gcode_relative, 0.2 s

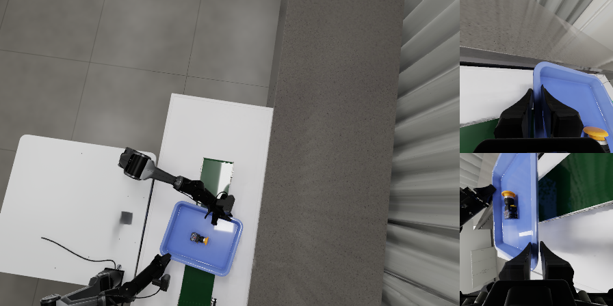R 267 -114 163, 46 55 -70, -10 -74 -66, 12. L 501 90 162, 66 -44 -61, -17 -88 45, 13. Camera 495 171 1487, -3 15 -99, 99 15 0

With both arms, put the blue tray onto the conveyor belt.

T1 G91 G1 X-3.6 Y-0.2 Z-20.3 A1.4 B0.2 C0.4 S0.0
T2 G91 G1 X-1.4 Y-8.0 Z-25.3 A0.1 B1.0 C-1.3 S0.0
